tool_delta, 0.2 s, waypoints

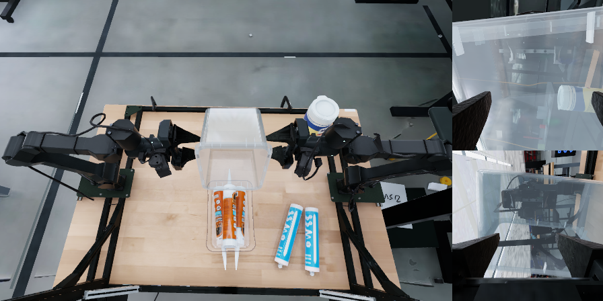R 111 571 265, -100 -1 -1, -1 100 -8, 79. L -76 572 263, 100 -1 0, 1 100 -9, 79. Camera 920, 0 92 40, 100 0 0

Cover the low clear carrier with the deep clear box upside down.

R476500502498490471501 L523500501499505529501
